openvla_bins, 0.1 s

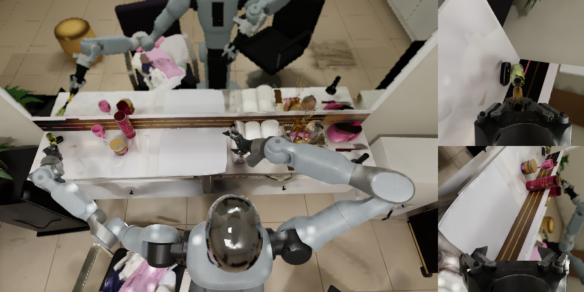R 37 -20 1118, -60 -14 79, -42 -78 -46, 91. L -845 0 1266, -43 -43 79, -37 -72 -59, 17. Camera 1234, 0 -48 -88

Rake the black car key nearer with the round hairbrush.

128 128 128 128 128 128 230 131 130 126 128 128 128 0
